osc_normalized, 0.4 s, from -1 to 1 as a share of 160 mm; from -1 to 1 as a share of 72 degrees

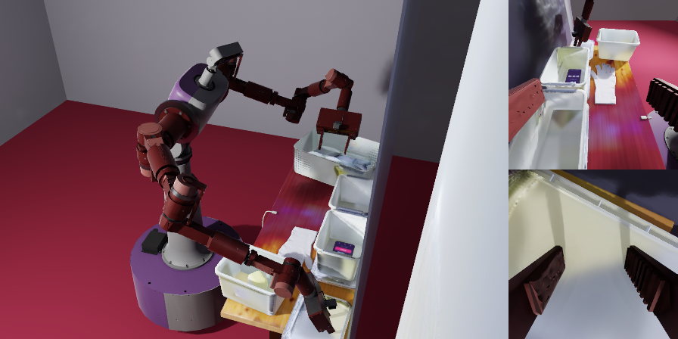R 759 -584 21, 40 17 -90, 39 -92 0, 53. L 657 -13 310, -3 -87 -50, -100 3 0, 90. Base. Head -19 51. Camera 825 -1640 1311, -23 79 -56, 96 28 0

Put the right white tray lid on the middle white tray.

[0.000, -0.007, 0.009, -0.006, 0.007, 0.001, -0.11, 0.000, 0.000, 0.000, 0.000, 0.000, 0.000, -0.97, 0.000, 0.000, 0.000, 0.000, 0.000]
